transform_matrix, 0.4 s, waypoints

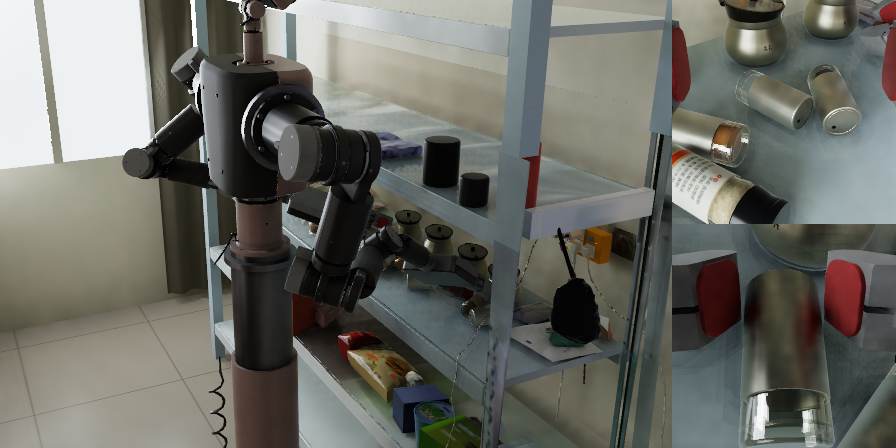R 544 -85 28, 77 26 -59, 44 -88 19, 36. L 409 179 133, 78 -56 -29, -59 -81 -3, 105. Base. Camera -511 -1554 869, 38 86 -34, 91 -41 0
right matrix: 0.466 0.443 0.766 0.544 0.406 -0.876 0.260 -0.085 0.786 0.190 -0.588 0.028; gripper: 0.036
left matrix: 0.222 -0.591 0.776 0.409 -0.196 -0.807 -0.558 0.179 0.955 -0.028 -0.295 0.133; gripper: 0.105
base: 0.000 0.000 0.000

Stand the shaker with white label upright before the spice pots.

right matrix: 0.423 0.528 0.737 0.528 0.448 -0.828 0.337 -0.067 0.788 0.188 -0.586 0.028
left matrix: 0.223 -0.590 0.776 0.409 -0.195 -0.807 -0.557 0.178 0.955 -0.027 -0.295 0.133
